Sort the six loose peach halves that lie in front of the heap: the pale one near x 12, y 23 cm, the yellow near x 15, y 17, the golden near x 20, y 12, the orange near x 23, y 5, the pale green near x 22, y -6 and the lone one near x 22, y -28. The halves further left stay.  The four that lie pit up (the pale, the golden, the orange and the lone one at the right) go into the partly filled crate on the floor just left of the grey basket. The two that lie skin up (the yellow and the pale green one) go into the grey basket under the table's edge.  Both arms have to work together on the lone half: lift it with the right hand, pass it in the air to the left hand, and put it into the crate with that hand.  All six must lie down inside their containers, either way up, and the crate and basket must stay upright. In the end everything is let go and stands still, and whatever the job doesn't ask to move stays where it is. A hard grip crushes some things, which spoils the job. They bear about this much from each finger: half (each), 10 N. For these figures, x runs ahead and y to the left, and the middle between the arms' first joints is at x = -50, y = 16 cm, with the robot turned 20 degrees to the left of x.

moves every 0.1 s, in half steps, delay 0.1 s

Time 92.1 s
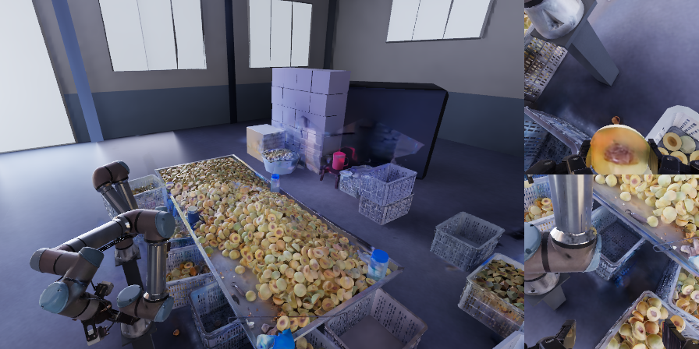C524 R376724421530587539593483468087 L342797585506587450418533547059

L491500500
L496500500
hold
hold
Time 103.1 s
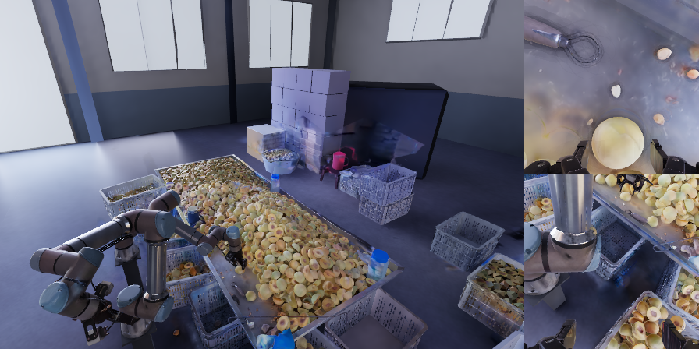C524 R376724421530587539593483468087 L467812579507599511416500555066

L504502504
L503502504
hold
hold
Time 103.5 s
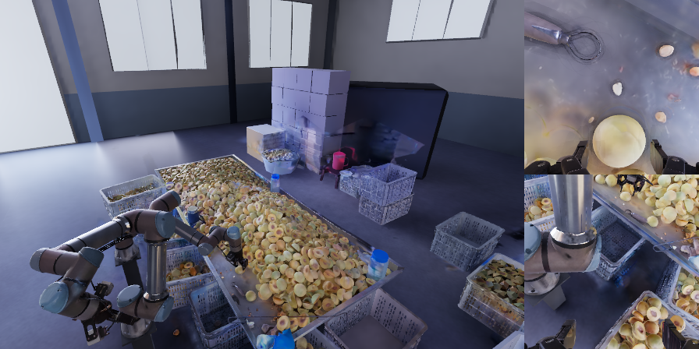C524 R376724421530587539593483468087 L468813580507599512416500555066

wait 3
L500506500500498500505
L499510502500496500505
L498514504500494500505
L498518504500494500505
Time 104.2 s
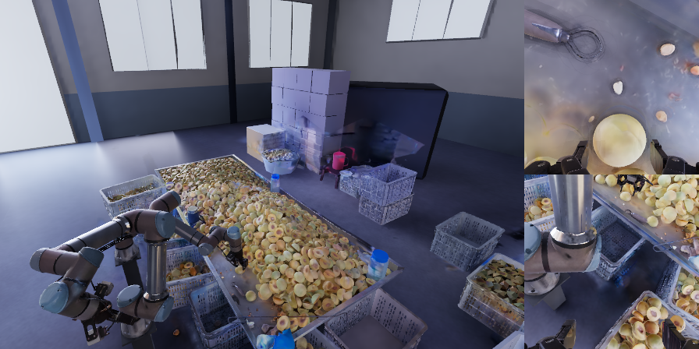C524 R376724421530587539593483468087 L468813580507599512416500554070

L498518504
L498518504
L498518504500496500500
L498514504
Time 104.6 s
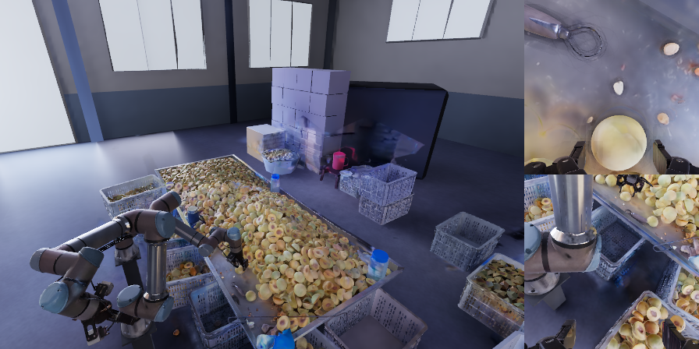C524 R376724421530587539593483468087 L468815580507599512415500553071

L499512502
L499512502
L499512502
L499512502
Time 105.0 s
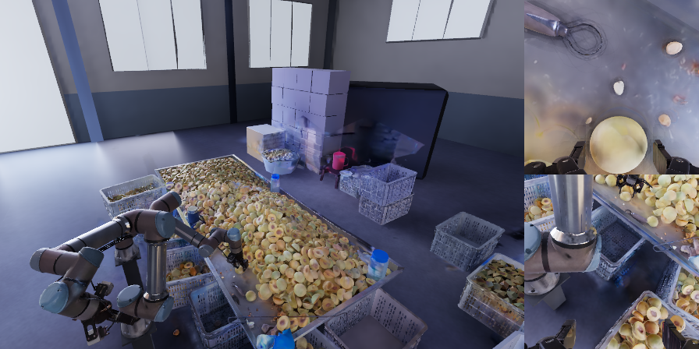C524 R376724421530587539593483468087 L468816580507599512414500552071

L499512502
L499510502
L499510502
L499510502
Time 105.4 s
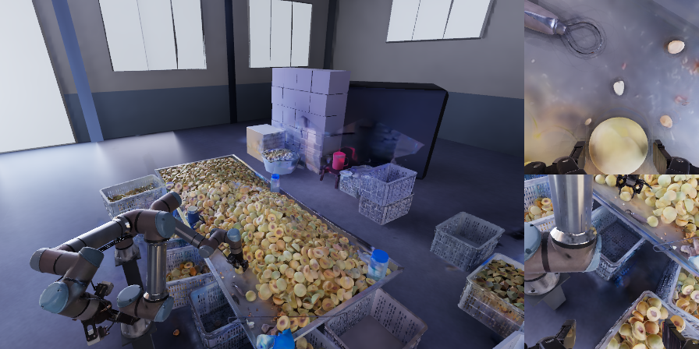C524 R376724421530587539593483468087 L468817580507599512414500552071

L499510502
L499510502
L500510500
L500510500
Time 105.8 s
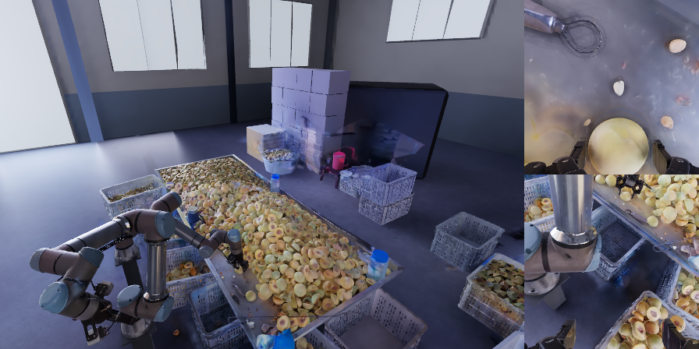C524 R376724421530587539593483468087 L468818581507599512414500552071

L500510500
L499508502
L499506502
L499506502
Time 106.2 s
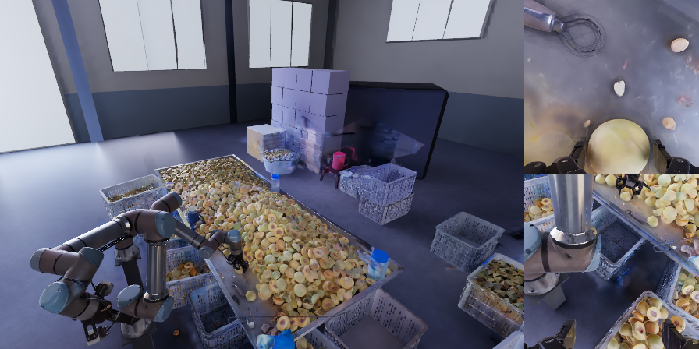C524 R376724421530587539593483468087 L468819581507599512414500552071

L499504502
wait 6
L500500500500500500492
L500500500500500500492
L500500500500500500492
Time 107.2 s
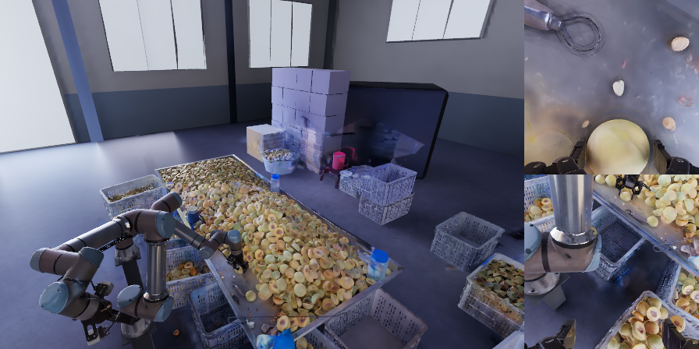C524 R376724421530587539593483468087 L468820581507599512414500552071

hold
hold
hold
hold
L500500500500500500516
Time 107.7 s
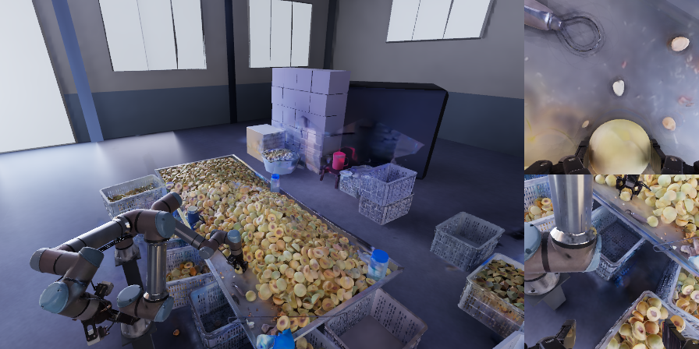C524 R376724421530587539593483468087 L468820581507599512414500552064

L500500500500500500516
L500500500500500500516
L500500500500500500516
hold
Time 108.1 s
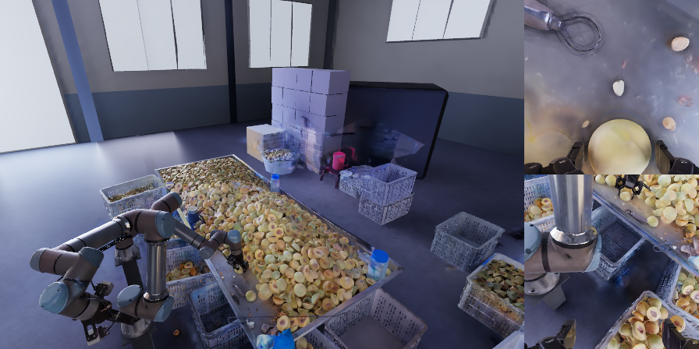C524 R376724421530587539593483468087 L468820581507599512414500552080

hold
L500500500500500500492
L500500500500500500492
L500500500500500500492
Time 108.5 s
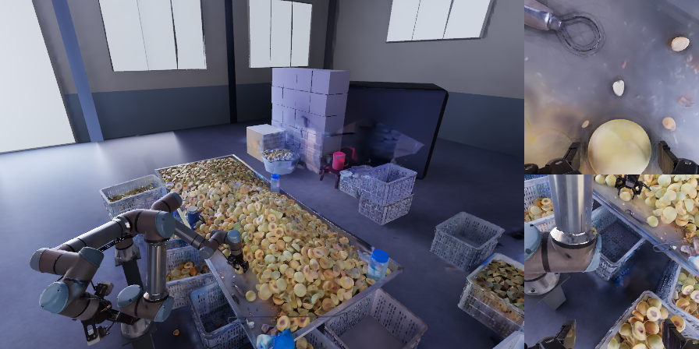C524 R376724421530587539593483468087 L468820581507599512414500552080

hold
hold
hold
hold
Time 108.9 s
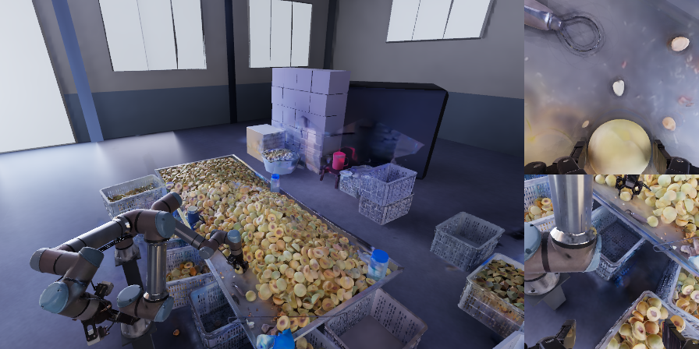C524 R376724421530587539593483468087 L468820581507599512414500552071

L500500500500500500506
L500500500500500500506
L500500500500500500506
L500500500500500500506
hold
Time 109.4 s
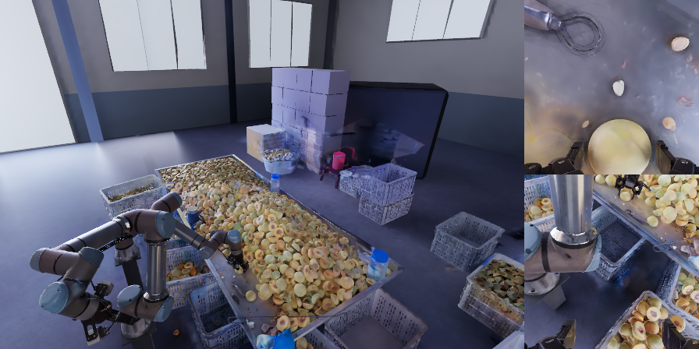C524 R376724421530587539593483468087 L468820581507599512414500552077

hold
L500500500500500500507
L500500500500500500507
L500500500500500500507
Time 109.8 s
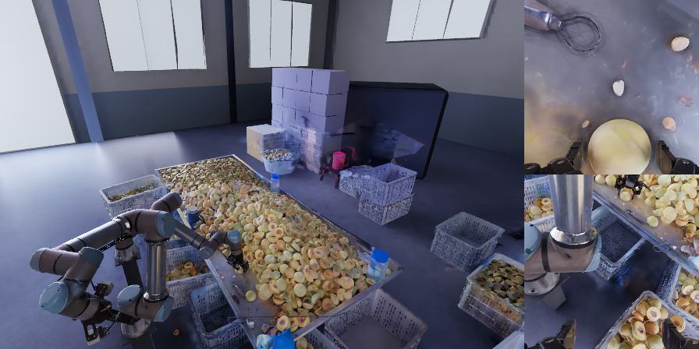C524 R376724421530587539593483468087 L468820581507599512414500552077

L500500500500500500507
hold
hold
L500500500500500500487
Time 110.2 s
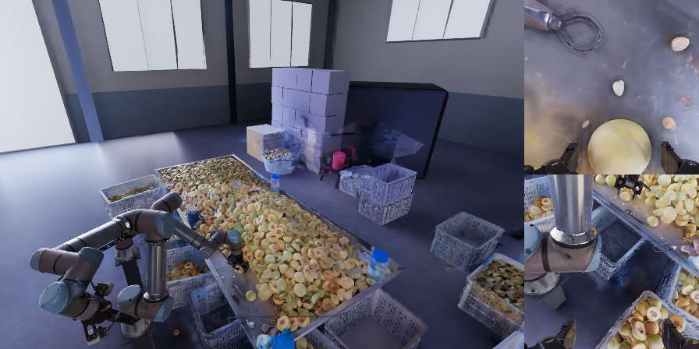C524 R376724421530587539593483468087 L468820581507599512414500552084

L500500500500500500487
L500500500500500500487
hold
hold
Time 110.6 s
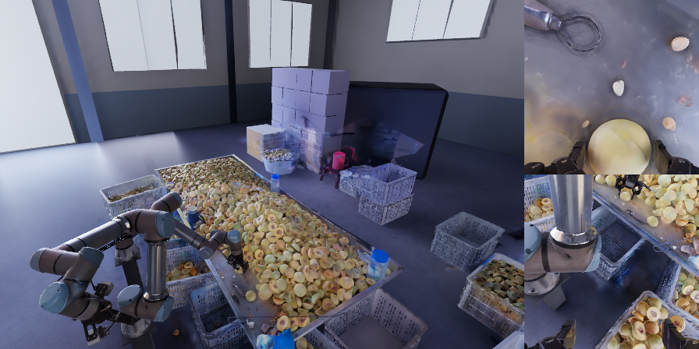C524 R376724421530587539593483468087 L468820581507599512414500552071

hold
hold
L500500500500500500492
L500500500500500500492
L500500500500500500492
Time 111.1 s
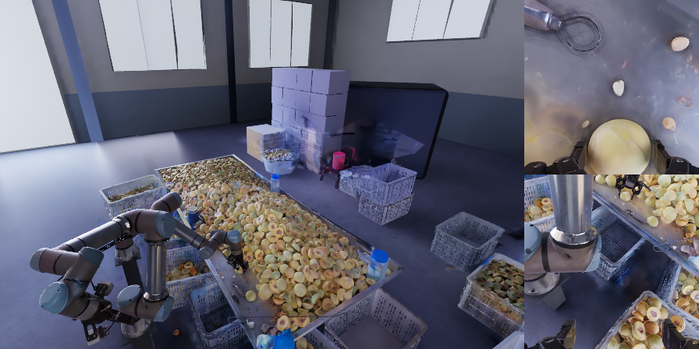C524 R376724421530587539593483468087 L468820581507599512414500552071

hold
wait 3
L498494490498502499500
L490476462494506495500
L477448417487510487500
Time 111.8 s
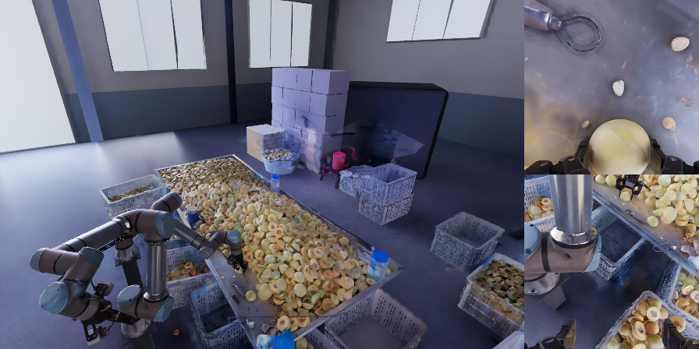C524 R376724421530587539593483468087 L468820581507599512414500552064

L456412364475518478500
L432374314466524470500
L400344280457532465500
L413370320463528470500
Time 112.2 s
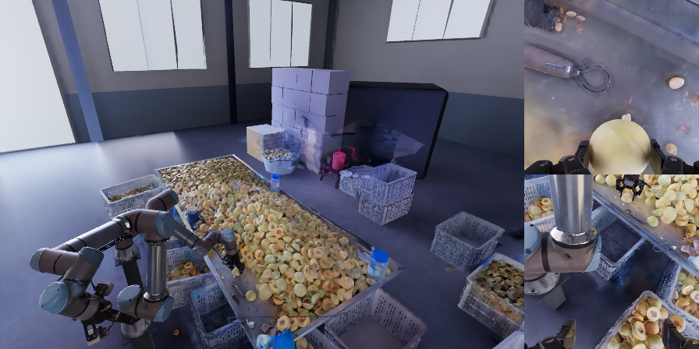C524 R376724421530587539593483468087 L462809564517599500419513557064

L387354307460532469500
L355340302454536468500
L378370342462530474500
L346352333456534471500
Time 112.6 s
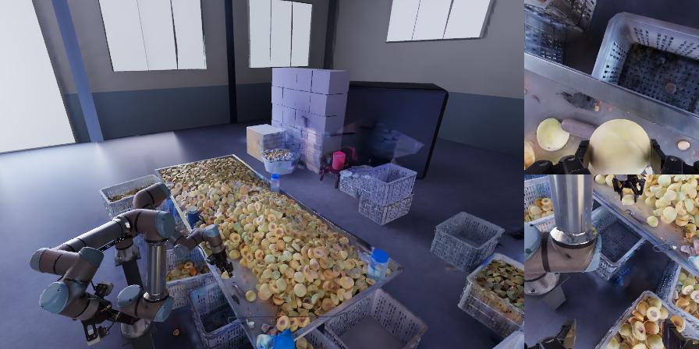C524 R376724421530587539593483468087 L448792541528594481430534563064

L319344340453538470500
L351374374463532475500
L327366377459536475500
L317368392459536475500
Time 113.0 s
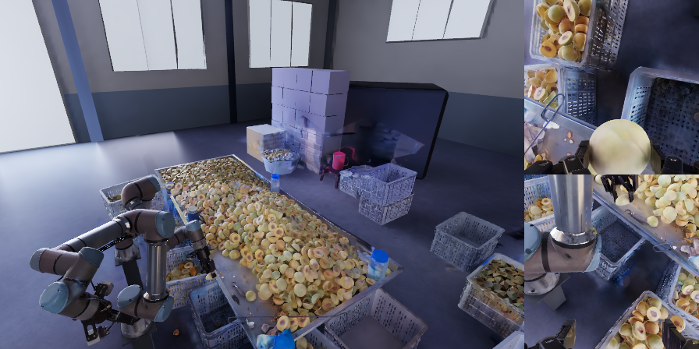C524 R376724421530587539593483468087 L430776524534586461444552565064

L310372402459536475500
L320384421462534478500
L356410443471526483500
L403440465480518490500
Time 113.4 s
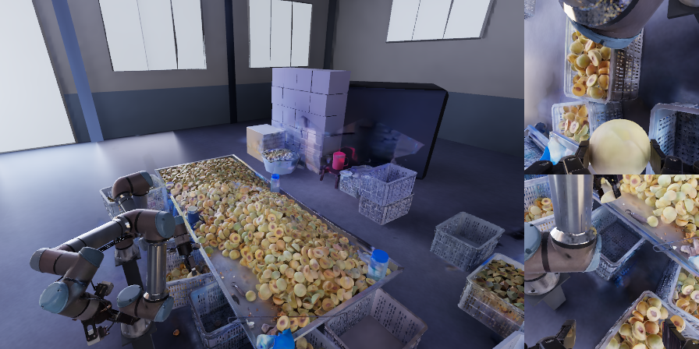C524 R376724421530587539593483468087 L408762513535574443459567562064

L441462479487512494500
L470478489493506496500
L483488494
L491492496
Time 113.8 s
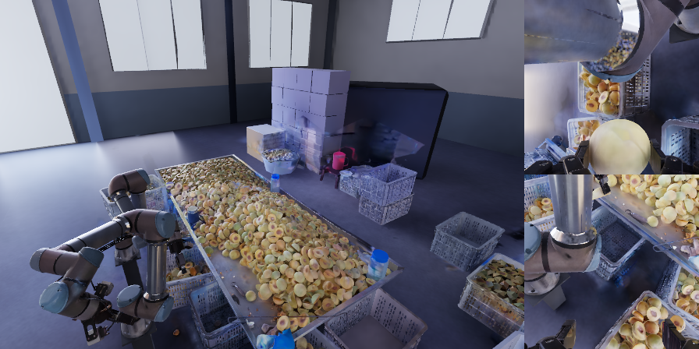C524 R376724421530587539593483468087 L402758511534571438463571560064

L495494497
L497494496
L499496497
hold
